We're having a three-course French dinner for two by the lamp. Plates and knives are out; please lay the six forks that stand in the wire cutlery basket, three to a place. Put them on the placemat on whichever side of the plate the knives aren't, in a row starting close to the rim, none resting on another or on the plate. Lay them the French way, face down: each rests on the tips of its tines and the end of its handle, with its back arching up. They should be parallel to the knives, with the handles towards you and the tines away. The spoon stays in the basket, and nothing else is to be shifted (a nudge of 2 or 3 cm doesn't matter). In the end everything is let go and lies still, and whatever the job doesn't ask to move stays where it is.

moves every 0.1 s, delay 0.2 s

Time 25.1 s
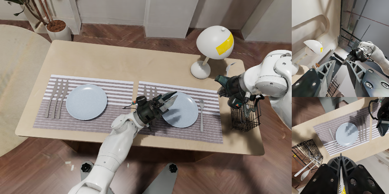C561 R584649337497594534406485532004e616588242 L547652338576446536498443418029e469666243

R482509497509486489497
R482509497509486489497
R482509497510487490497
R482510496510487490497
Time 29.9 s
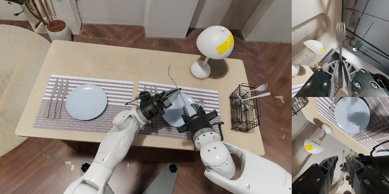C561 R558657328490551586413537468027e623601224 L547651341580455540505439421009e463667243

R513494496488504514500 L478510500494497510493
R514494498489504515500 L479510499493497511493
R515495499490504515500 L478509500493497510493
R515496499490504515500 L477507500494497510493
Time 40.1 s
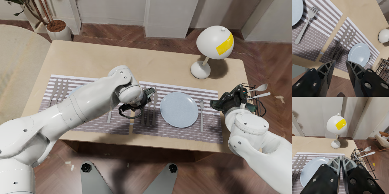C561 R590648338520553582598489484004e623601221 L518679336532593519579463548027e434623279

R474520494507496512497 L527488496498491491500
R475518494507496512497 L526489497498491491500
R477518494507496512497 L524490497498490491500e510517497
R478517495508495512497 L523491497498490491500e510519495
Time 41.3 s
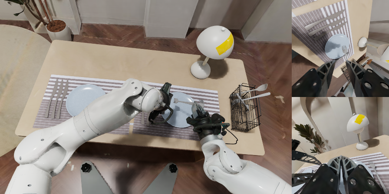C561 R565662335483518597590543508004e622607225 L543668334554578533532445577027e443637275

R492508498505497508497 L510502500498494494500
R495506498503498505497 L506502500499496496500
R495504498 L505502501
R494504499 L505504502500499499500
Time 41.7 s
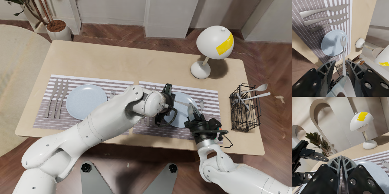C561 R561664334477507597583553516004e621610229 L547668335557574536520445581027e445642273

R494503499 L504503502
R494502499e499507499 L504505501
R494503499e499508499 L504506502
R496502499 L503505501
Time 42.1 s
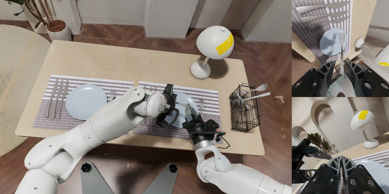C561 R559666334477507597583553516004e621612231 L549669335557573537519444581027e447643272

R498500499 L501503500
hold
hold
hold
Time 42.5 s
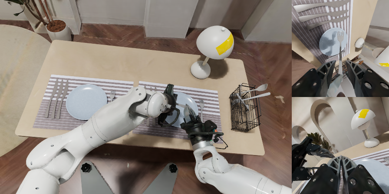C561 R558666334477506597583554516004e620613231 L550670336557573537519444581027e448643272

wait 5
L503504502
L506508505
L506509504499499500500
L504507503
L504505503
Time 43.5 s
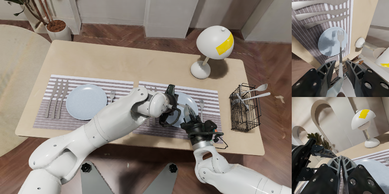C561 R558666334477506597583554516004e620613231 L551673337557573537519444581027e449643272

L504505504
L502504503
L502504502
L503504503499500499500
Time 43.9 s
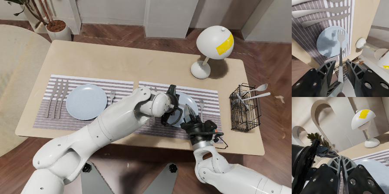C561 R558666334477506597583554516004e620613231 L553675338557573537518445581027e452644272

L502503501499501499473
L500501501500500500473
L500499501500500500486
L499500500500500500492
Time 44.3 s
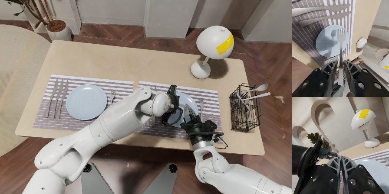C561 R558666333477506597583554516004e620613231 L554676338558573536518445581009e452644272

L499500500500500500492
L499500500500500500493
R500500500500500501525
R500500499500500501525
R503501492500500500518
R505501485
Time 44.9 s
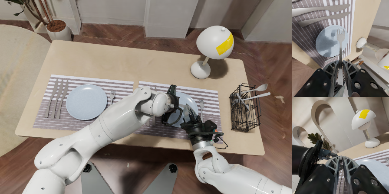C561 R558666333477506597582554516024e621613229 L554676339558573536518445581009e452644272

R511500478499499499500 L494504500500501502493
R517498475499497497500 L488507501501503504493
R526498485497494492500 L479512503503506507493
R531498495496491487500 L473515503505509509493
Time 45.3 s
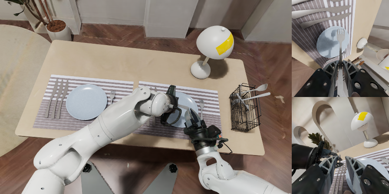C561 R563665325473508596584551519027e622608220 L550678339556575535524445580009e449643272

R537493505497491485500 L469516503505510511492
R537493508497490485500 L469515503505510511493
R537493511497490485500 L469513504505509511493e486498498
R537494513497490484500 L468514503505509511493e487500497
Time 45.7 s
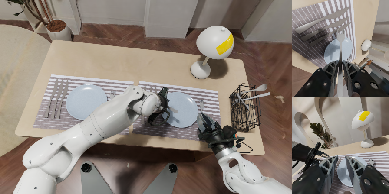C561 R574665324463520590589536528027e624603210 L540684340551580533540444573009e444642273

R535493514497490484500 L469513502504510510493
R535493515497490485500 L467513502504510511493
R535494515497490485500 L466510503505509511493
R534495516497490485500 L467509503505509511493
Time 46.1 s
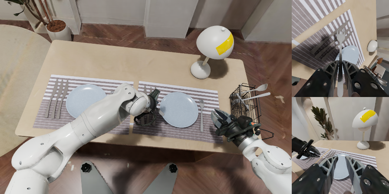C561 R588664328455536582589518541027e624602208 L526690341542585532559448562009e437640272

R532495517497489485500 L467508503505510511493
R531495517497489485500 L467507504505510511493
R530496517497490485500 L467506504504510511493e487497496
R529497517497490485500 L469505503504510511493e488498495
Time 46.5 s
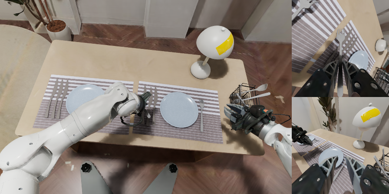C561 R603663334452554569582499557027e623603215 L511695342532589533577455546009e430637271

R527498517496489485500 L472504502505509510493
R526498516496490485500 L472505502505509510493
R523498516497490485500e492509531 L475503502504510510493
R520500515496489485500e490509532 L476502503504510511493
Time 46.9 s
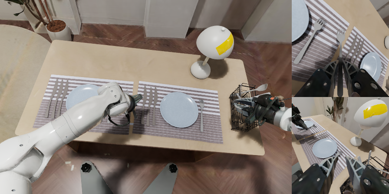C561 R613664338456568559572487569027e622604226 L500697343525591534587464534009e426636270

R516502514496490487500 L479502503505510511493
R515502513496490486500 L481503503505510510493
R513502511496489485500 L484504502505510510493
R510504511496489486500 L484504502505510511493
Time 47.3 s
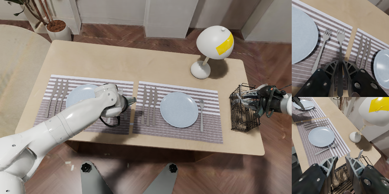C561 R623665344465582546553477582027e618606240 L490699344515591538596478516009e422633270

R508505510497492489500 L488505501504510511493
R507506509498494492500 L489505501504510510493
R505507507498496496500 L493506501504509509493e499503498
R503507506 L494506501504507508493e501504498
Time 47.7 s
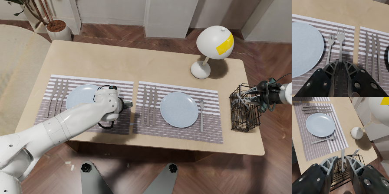C561 R626667347473588539540473588027e613605249 L485701345508590542600490502009e421632269

R502505503 L499505499502504504493
R500505502 L500505499501503502493
R499507502 L499506500
R498506502 L498506500
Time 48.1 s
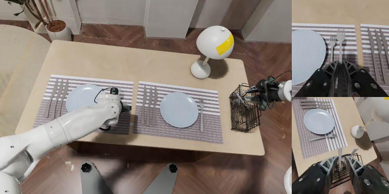C561 R628669349474589538539474588027e610606254 L484703345504589546600498495009e420633269

R498506502 L498506501
R497507503 L498507501
R497506502 L500505500
R498503500 L501502500
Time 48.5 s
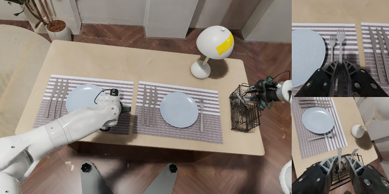C561 R627671350474589538539474588027e609607256 L483705345504589546600499494009e420633269

R498501499
R498501500
hold
R498501499
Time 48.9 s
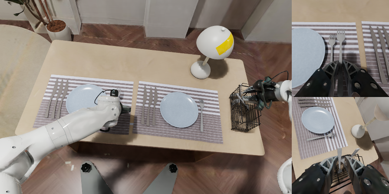C561 R627672350474589538539474588027e608607256 L483706345504589545600499495009e421633269

R498501499
hold
hold
hold
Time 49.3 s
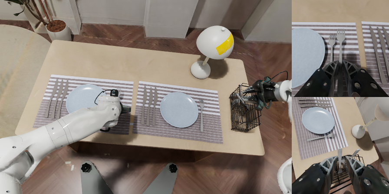C561 R627672350473589538539474588027e608607256 L483706345504589545600499495009e421633269

hold
R498504502 L500506499
R497508503501501500500 L500510499
R496509503 L500511498
R497507501 L500508499499500500493
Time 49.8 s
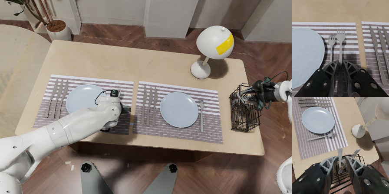C561 R626673351474589538539474588027e608608256 L483708345504589546600498495009e421634268

R498506502 L500507499
R498506503 L500507499
R498506503500501501500 L500508498
R498505502 L500507498499499500493
